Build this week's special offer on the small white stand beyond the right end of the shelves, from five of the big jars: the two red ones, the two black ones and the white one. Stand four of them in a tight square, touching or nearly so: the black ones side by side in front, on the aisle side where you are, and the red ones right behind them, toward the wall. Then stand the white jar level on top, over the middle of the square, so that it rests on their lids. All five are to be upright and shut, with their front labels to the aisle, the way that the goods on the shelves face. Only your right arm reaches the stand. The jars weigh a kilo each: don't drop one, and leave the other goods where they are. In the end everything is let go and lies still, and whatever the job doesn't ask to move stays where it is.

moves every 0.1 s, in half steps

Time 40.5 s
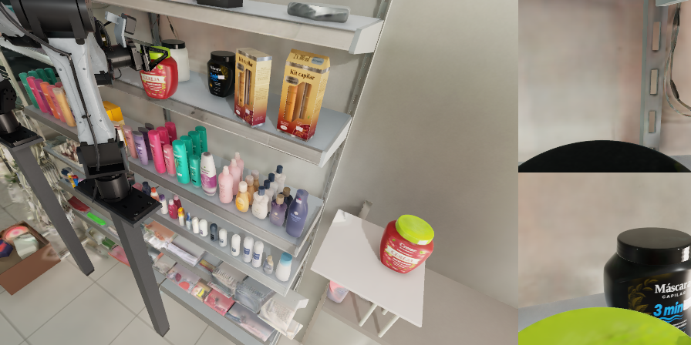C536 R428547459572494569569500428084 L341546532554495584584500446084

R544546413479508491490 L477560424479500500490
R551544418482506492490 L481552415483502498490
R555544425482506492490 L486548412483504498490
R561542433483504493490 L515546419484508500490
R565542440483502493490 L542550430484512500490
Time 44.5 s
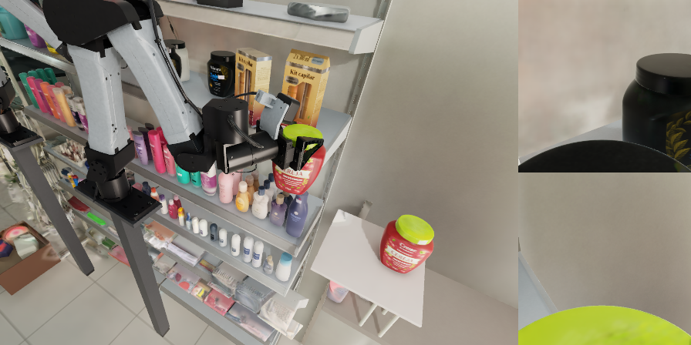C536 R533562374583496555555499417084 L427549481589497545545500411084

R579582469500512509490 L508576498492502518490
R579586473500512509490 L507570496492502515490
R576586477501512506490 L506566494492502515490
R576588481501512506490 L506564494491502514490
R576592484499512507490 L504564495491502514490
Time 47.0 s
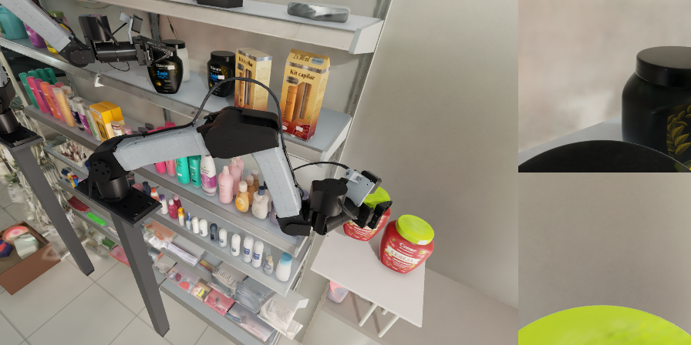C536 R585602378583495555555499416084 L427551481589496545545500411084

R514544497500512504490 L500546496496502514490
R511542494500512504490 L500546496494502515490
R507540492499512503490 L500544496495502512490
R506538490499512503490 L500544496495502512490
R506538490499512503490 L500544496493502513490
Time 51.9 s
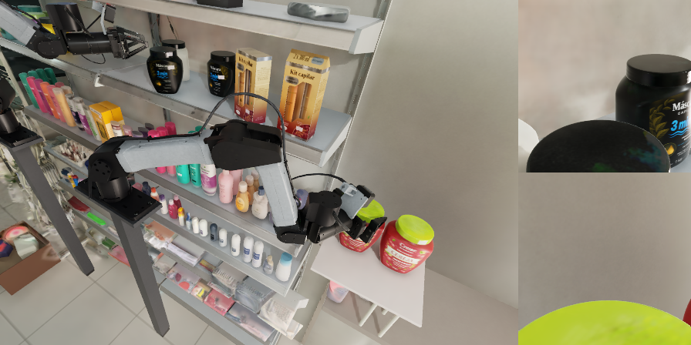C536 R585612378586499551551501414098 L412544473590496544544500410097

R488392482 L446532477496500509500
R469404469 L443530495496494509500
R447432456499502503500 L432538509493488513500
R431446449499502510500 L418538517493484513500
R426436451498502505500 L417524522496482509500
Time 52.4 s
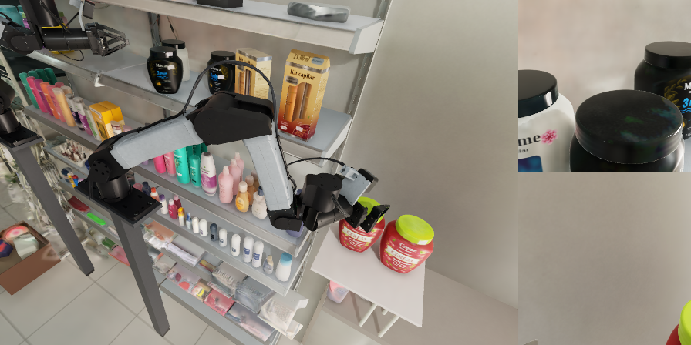C536 R578599373587501550550503413098 L397543472587499550550500413097

R424422459498500501500 L417528527494480510500
R423426467498500501500 L421532527493482513500
R418434478 L421532527492482511500
R414436488497504499500 L422530528492482511500
R413440495 L427534526492484511500
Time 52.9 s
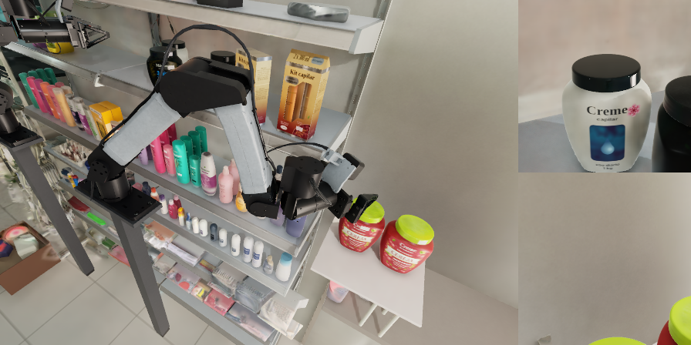C536 R565587369587502549549504413098 L379541478577503563563500423097

R412440497497506499500 L429534525491484512500
R412440497497508499500 L428534523491486512500
R414444496497510499500 L431528524491488509500
R414444496496510497500 L434518522493488508500
R412448497496512497500 L436514521493490508500
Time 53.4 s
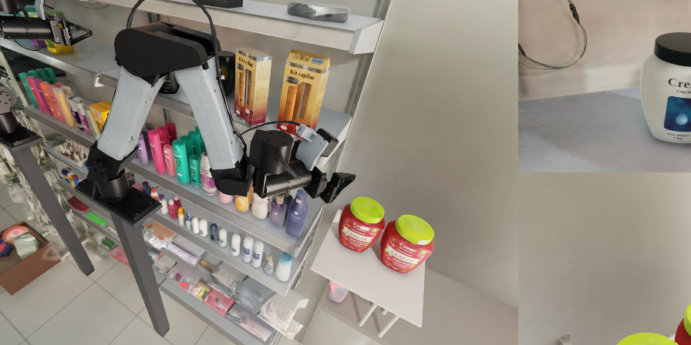C536 R550576371588502548548503412098 L360543484566509575575499434097

R412452497497512499500 L439508522493492508500
R411456503497512499500 L436496521497492506500
R409460508498510501500 L437494518497494506500
R411468512498508501500 L440496519497494506500
R411472521 L446496518497496506500
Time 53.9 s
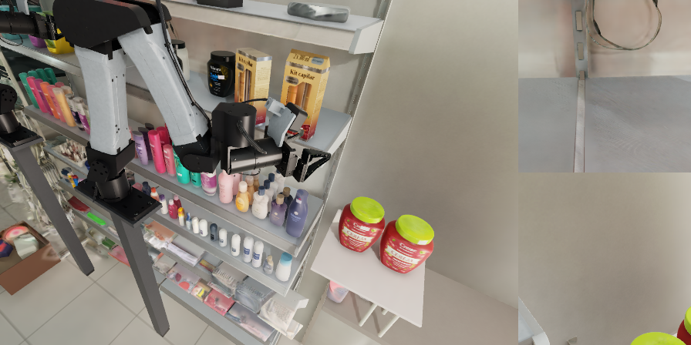C536 R534565373590500544544502410098 L343542490552514584585498447097

R410478526497502504500 L451498515497498506500
R411480528 L453502519495498507500
R411480532496500502500 L470508516494502506500
R413486536498498501500 L484512513494506506500
R414494535496498502500 L493512508496508505500
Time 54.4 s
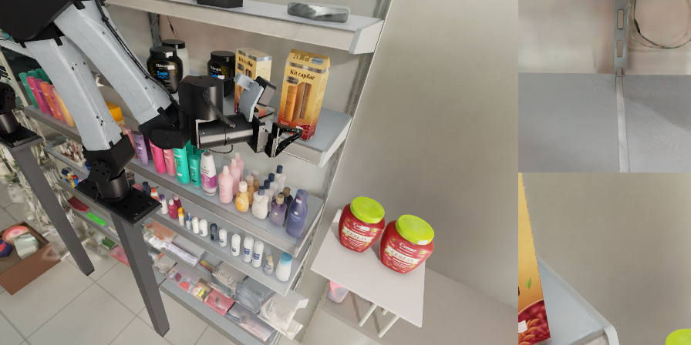C536 R519558381588501548548502412098 L333540492547516587588499453097

R416500538497496504500 L498512508496506505500
R416502543496494502500 L501512506496506502500
R421504543496494502500 L504512507496506502500
R421510543496494502500 L502514508496504502500
R423512542496494502500 L502514508495504503500
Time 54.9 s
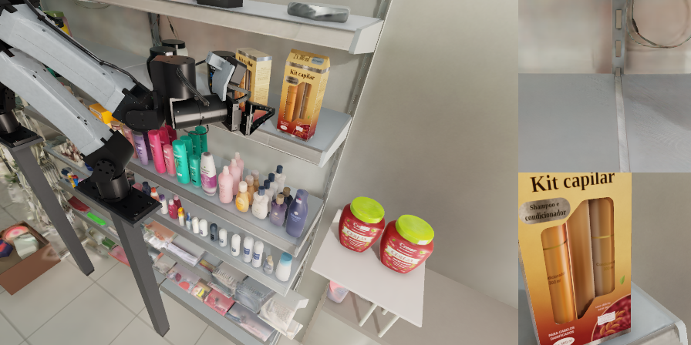C536 R505553392584501555555502416098 L333540492548516586588500452097

R426514540496496502500 L500514509495504503500
R431516540496496505500 L501510506
R432518539496498505500 L501506502
R437518534495498503500
R440514532496500500500
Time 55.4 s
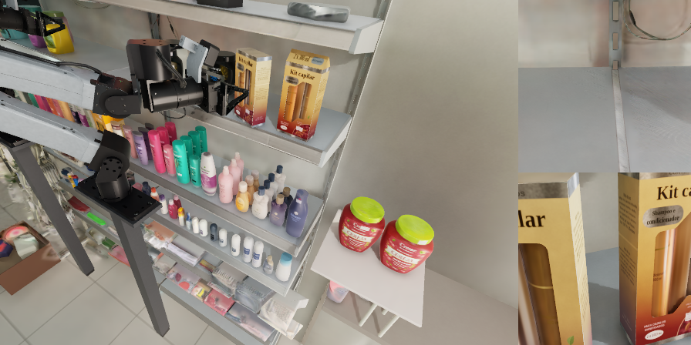C536 R487549406576502565565502424098 L333541493549518585587500450097

R442514531496500500500
R444516530496500502500
R446510527496502500500
R446504527496502500500
R450500525497502499500
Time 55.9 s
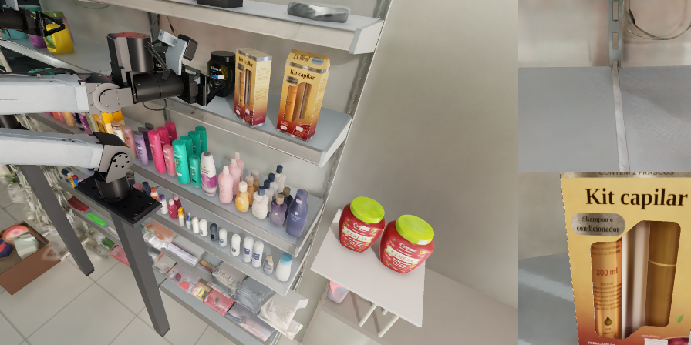C536 R473550416568505573573502432098 L333542493549518585587500450097

R451490522501504497500
R451486522503504496500
R451488519501504497500
R453492519500502500500
R452498521498502501500
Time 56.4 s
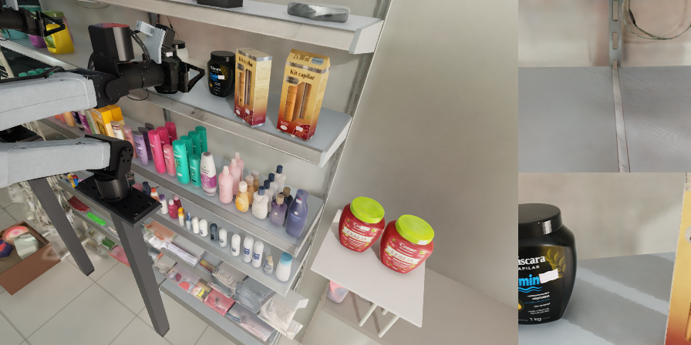C536 R456548427558504581582500442098 L333542493549518585587500450097

R453504523498500501500
R452504524498498501500
R450500525501498502500
R446500527501496502500
R446504527499494503500
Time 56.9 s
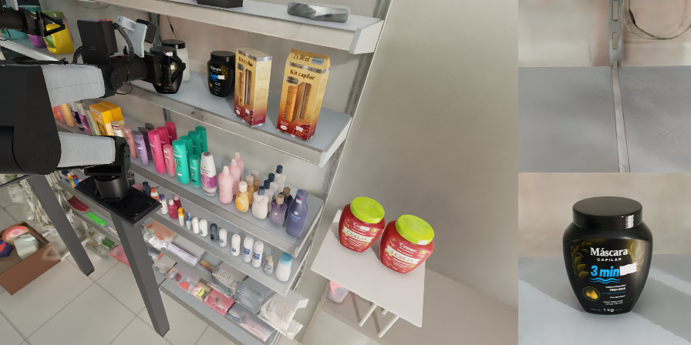C536 R441548436548506588588499452098 L333542493549518585587500450097

R445506528499492503500
R445502528501492502500
R441502530501490502500
R446502527499490503500
R453502523499492503500
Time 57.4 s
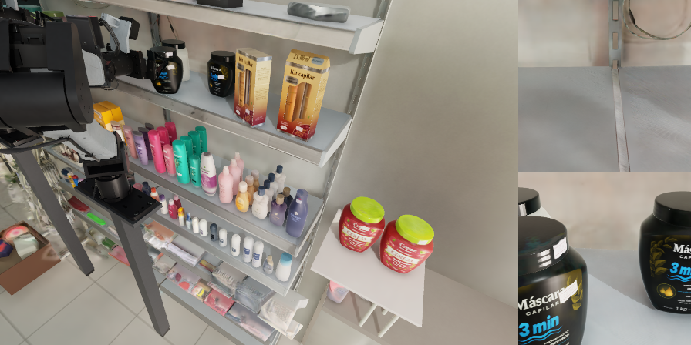C536 R426549444536508593593498464098 L333542493549518585587500450097

R464500517501494502500
R471498513501496502500
R478498510501496502500
R483496507
R488498504502498504500
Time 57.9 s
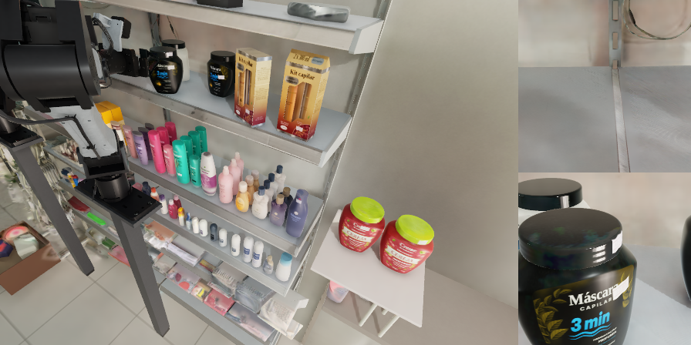C536 R419550448530510595595497470098 L333542493549518585587500450097

R490496503
R497496499
R496498500503500501500
R496498500503500501500
R492498502501498502500
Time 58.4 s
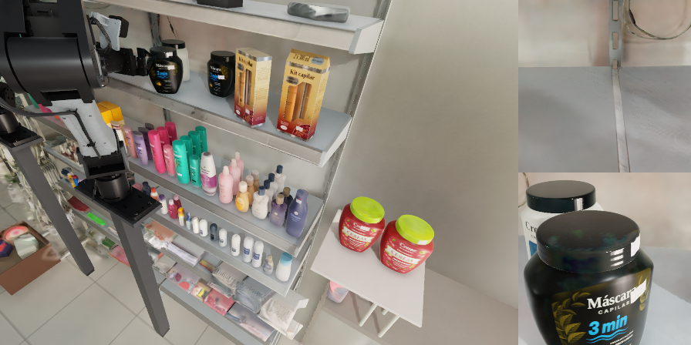C536 R416550450529510595596498471098 L333542493549518585587500450098

R494498501
R497496499
R500500496
R502500495
R503498494
R504498495
R504498495
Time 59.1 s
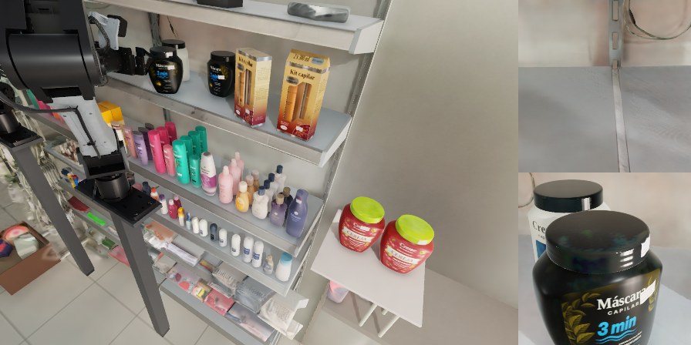C536 R415550450528510596596498472098 L333542493549518585587500450098

R504498495
R504498495
R504500495
R503504496
R502506499
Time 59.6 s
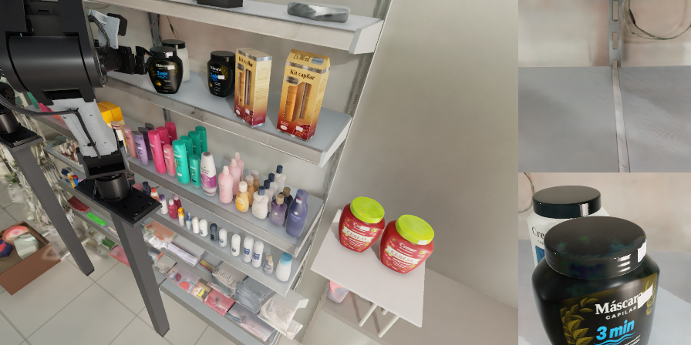C536 R415549450528509596596500472098 L333542493549518585587500450098

R502508499
R502508499
R502508499
R502508499
R502508499
R502506499
R502508499
R502506499
R502506499
R500506500
R499504498
hold
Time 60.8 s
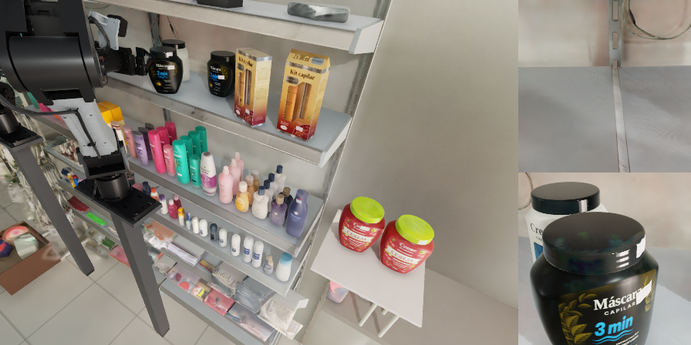C536 R415549450528509596596499472098 L333542493549518585587500450098

hold
hold
R505498529507504496500
R510494561515510494500
R509506554507508492500
R513514561500510487500
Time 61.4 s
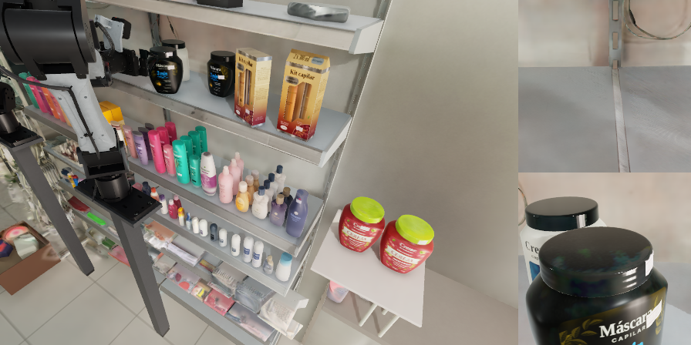C536 R416550457532503595595501468098 L333542493549518585587500450098

R516486571510510490500
R515482583511512492500
R517482586507512492500
R520476583503510494500
R520474575504510495500
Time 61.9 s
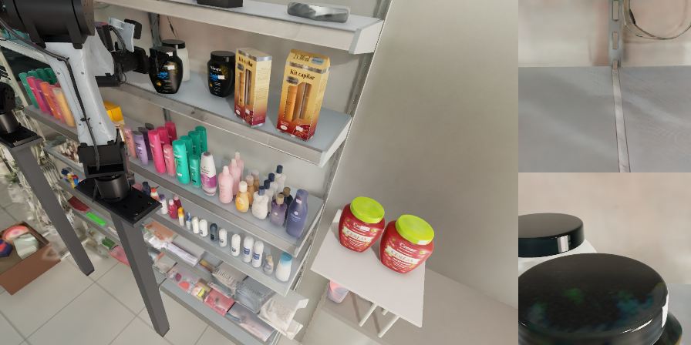C536 R421551470541499591591499459098 L333542493549518585587500450098

R513474554505506497500
R511482546505504497500
R512484543504504498500
R513486545504504498500
R509484538
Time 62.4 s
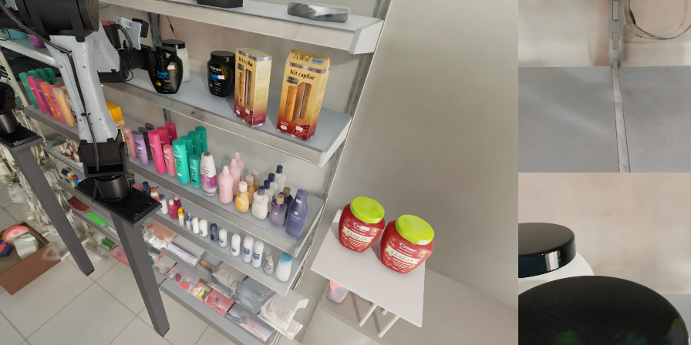C536 R423552477545498589589499455098 L333542493549518585587500450098

R507486535
R506486533506502499500
R505486534
R506488533
R507486530
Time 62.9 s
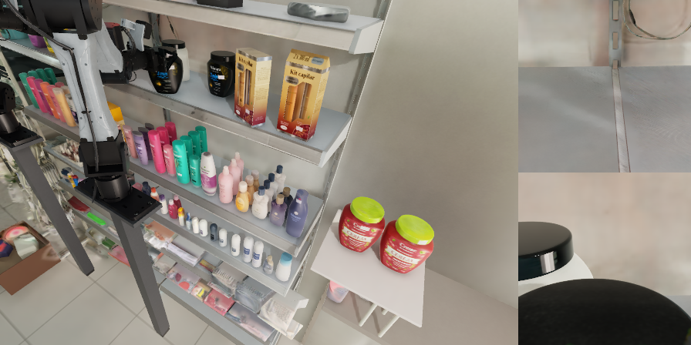C536 R424553480546498589589499454098 L333542493549518585587500450098

R506486528
R508488527504502498500
R506488524
R507488521
R506486519
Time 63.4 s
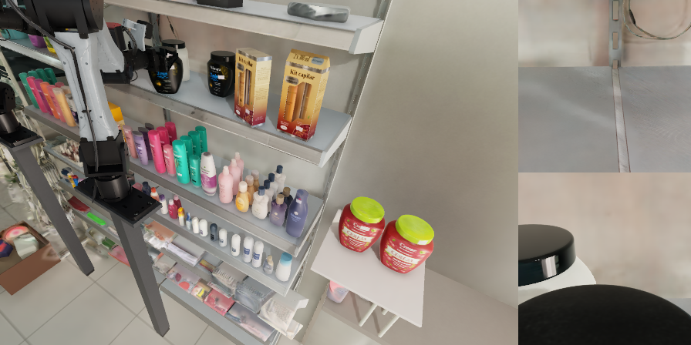C536 R425553481546498589589499454098 L333542493549518585587500450098

R505486518
R505486518
R505486518
R503490514
R500492509
R498496505
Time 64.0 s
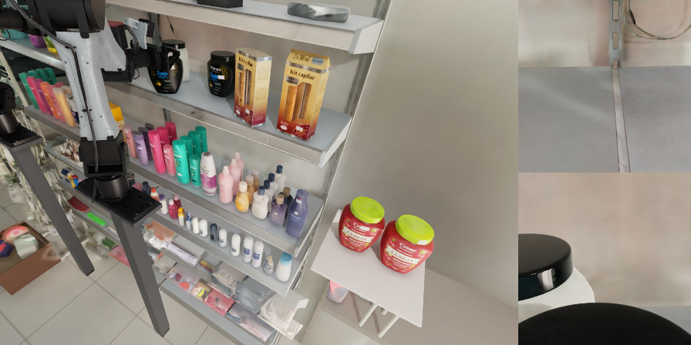C536 R426552483547496588588499453098 L333542493549518585587500450098

R498496501
hold
hold
R498498501500498500471
R498498501500498500471
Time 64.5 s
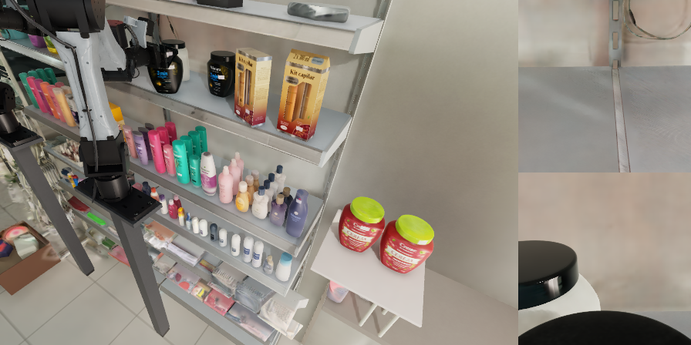C536 R425551484546495589589500454085 L333542493549518585587500450098

R502504499498500501485
R504504498497502499485
R501504497497502499485
R501504497
R501488497500500500490
R499472498504500500490
R499472498
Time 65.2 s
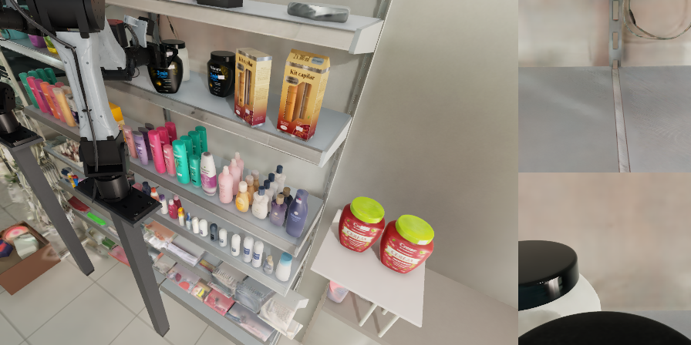C536 R425551484546496589589500454085 L333542493549518585587500450098

R501474497
R501474497505500502490
R501474497505500502490
R500474496507500501490
R500474496507500501490
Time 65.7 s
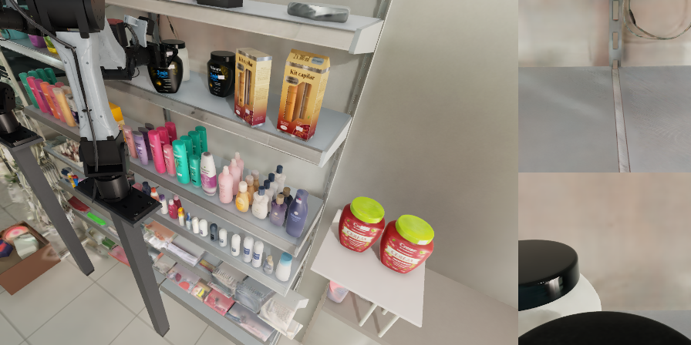C536 R425551484546497589589499454085 L333542493549518585587500450098

R500474496507500501490
R500474496507500501490
R500476496507500501490
R500476496507500501490
R500476496505500502490
R500478496
R501478497507500501490
R501478497507500501490
R501480497507500501490
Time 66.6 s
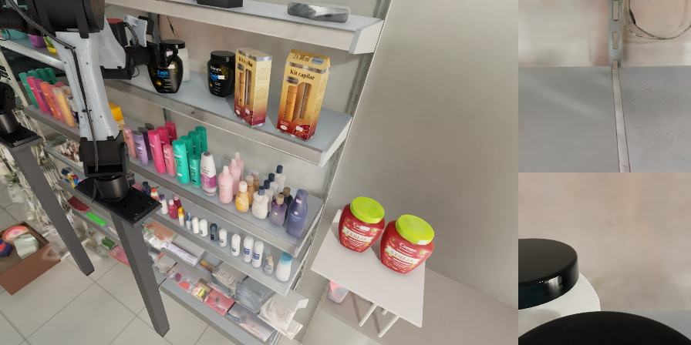C536 R425551484546497589589498454085 L333542493549518585587500450098

R501480497508500502490
R499482498506500503490
R499482498506500503490
R501484497506500503490
R501484497506500503490
R499486498506500503490
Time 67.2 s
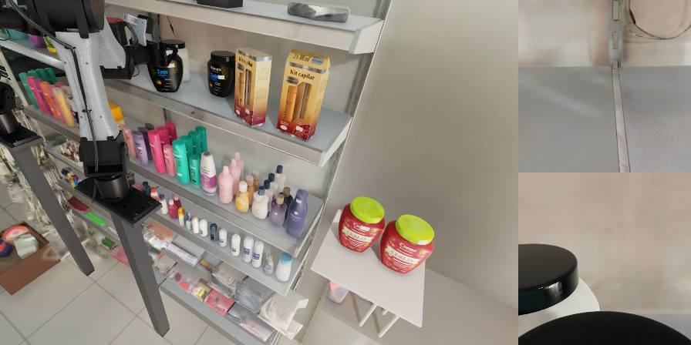C536 R425550484546496589589498454085 L333542493549518585587500450098

R500490500
R500496500
hold
hold
R499516478495498498490
R499534453486498496490
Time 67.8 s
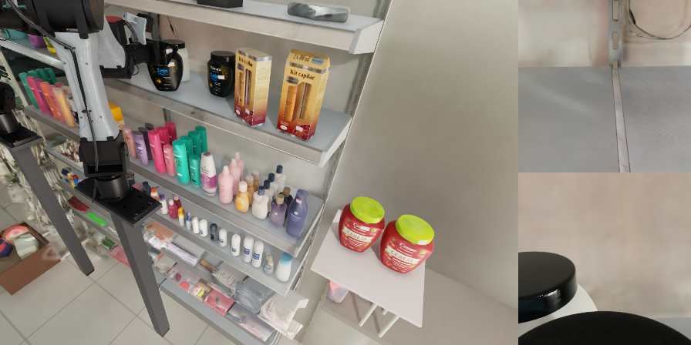C536 R426549482546495588589499453085 L333542493549518585587500450098

R500546436482498496490
R501546427484500495490
R496540420486498496490
R495534419489498497490
R503532417490502494490
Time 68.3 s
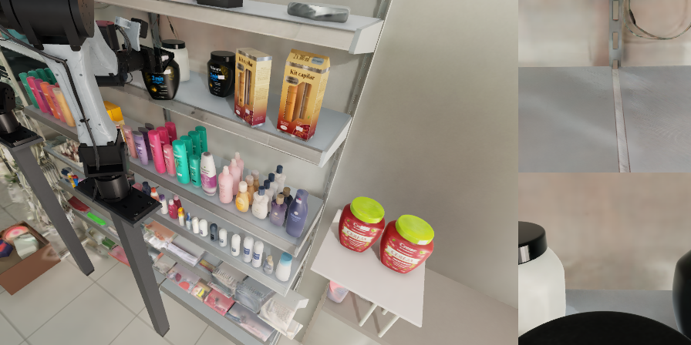C536 R427550466546497589589498454085 L333542493549518585587500450098

R512534416490504494490
R516538421487506493490
R529536427485510494490
R539532433485514494490
R544530438487514493490
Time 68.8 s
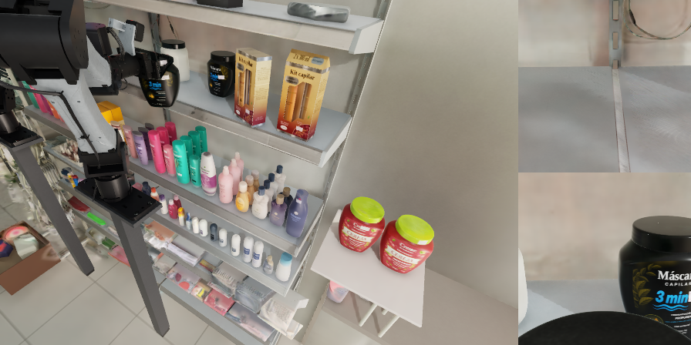C536 R432549450550497587587499450085 L333542493549518585587500450098

R553528442488516495490
R562528446488520495490
R565530451487520493490
R563530452485518494490
R562532455485518494490
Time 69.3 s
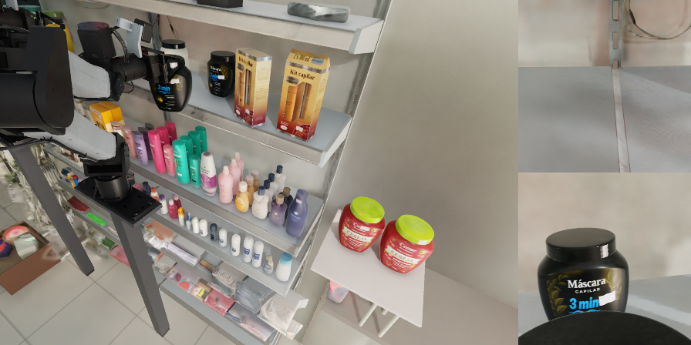C536 R446545436563494578578502437085 L333542493549518585587500450098

R558530460486514496490
R553530464486510496490
R553532467485506497490
R550534471486504499490
R548534474486502499490
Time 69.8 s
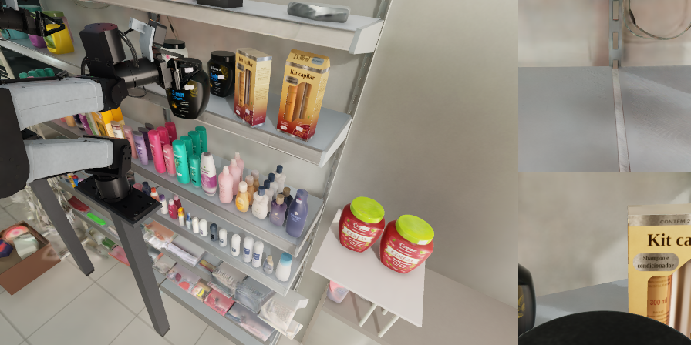C536 R459543423574492567567502426085 L333542493549518585587500450098

R548534479487498500490
R547536481486496503490
R548542483486494503490
R548546488487492505490
R547548490486490508490
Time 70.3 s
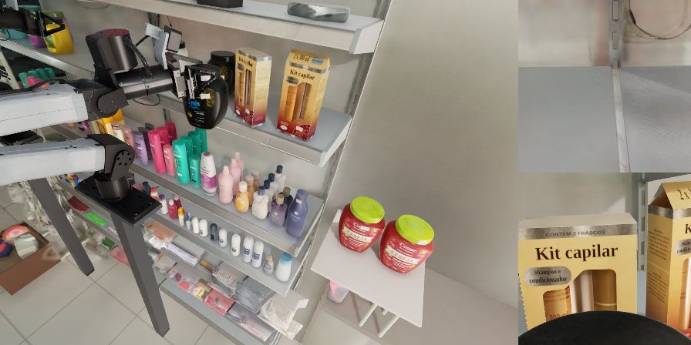C536 R474543409582490556556501417084 L333542493549518585587500450098

R550554491485488510490
R553556492488486511490
R555556493488486511490
R557556492489486513490
R560564488491486516490
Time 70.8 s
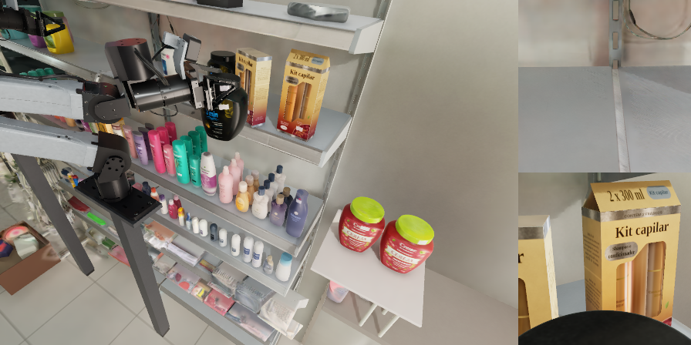C536 R487545398585489551551499414084 L333542493549518585587500450098

R561568483492488518490
R561564478492490518490
R562562476494492519490
R564562472496494518490
R567556468498496517490
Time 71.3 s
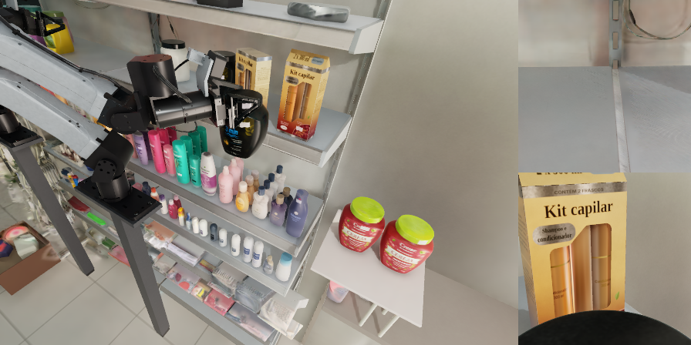C536 R499549390587492549549499413084 L333542493549518585587500450098

R570550465498498517490
R572542461499498514490
R577528461499500510490
R582514458500500504490
R582512458499500503490
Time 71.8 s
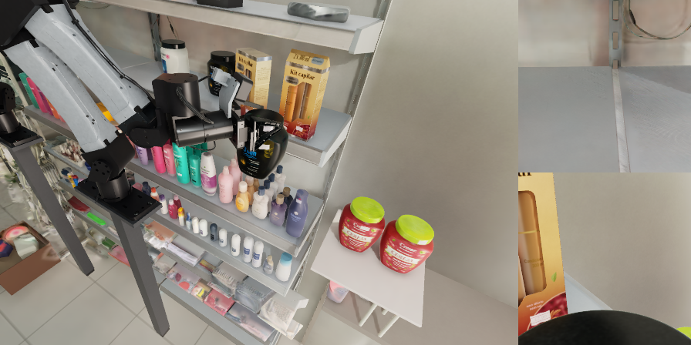C536 R513556380589496545545501411084 L333542493549518585587500450098

R584526457500502504490
R582538458499502507490
R582546458500500509490
R582550458500500509490
R582550458501500506490
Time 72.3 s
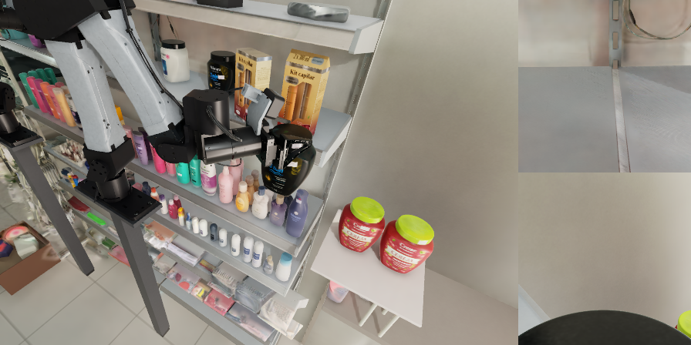C536 R527560370591496542542501409084 L333542493549518585587500450098

R581552461501500506490
R579558462501500506490
R578564463499500507490
R576566464499500507490
R577570465499498507490
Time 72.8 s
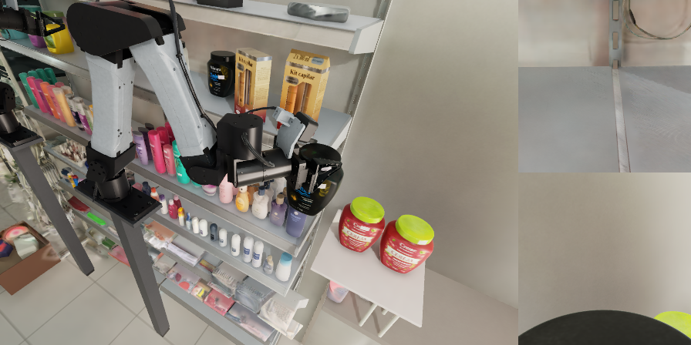C536 R542567363592497540540501408084 L333542493549518585587500450098

R577572465
R573572467
R571576466
R571576466
R570576469
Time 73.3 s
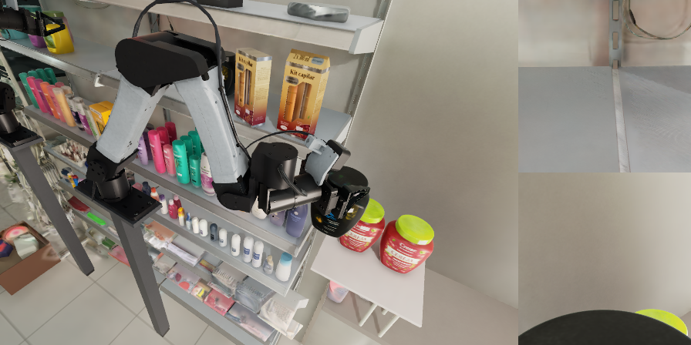C536 R557576356591497540540501409084 L333542493549518585587500450098

R569578467
R569580467498498505490
R569582467
R568584466
R568584466
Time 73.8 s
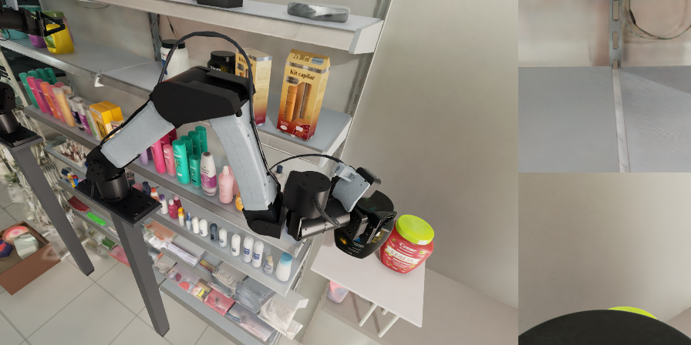C536 R571585350591497541541500409084 L333542493549518585587500450098

R566580467
R565580469499500503490
R567580473
R568578475
R564576479499498503490
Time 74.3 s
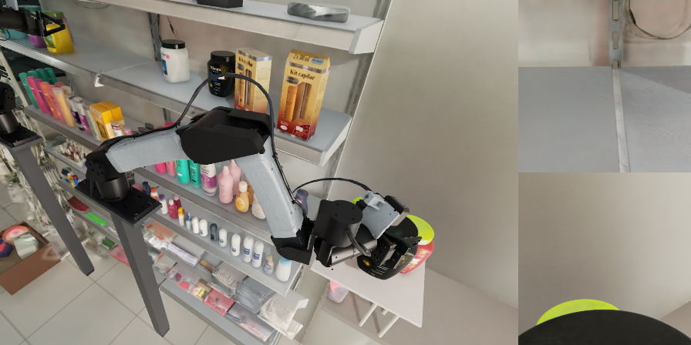C536 R586596345591497540540500409084 L333542493549518585587500450098

R556568486
R547558490
R539550492
R532544496500498500490
R521536500
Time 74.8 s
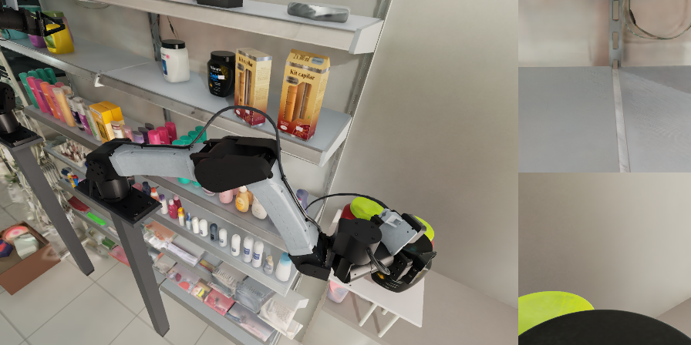C536 R594602342591496540541500409084 L333542493549518585587500450098

R517534502
R516536505
R517536507
R517538507
R516538505501498502490
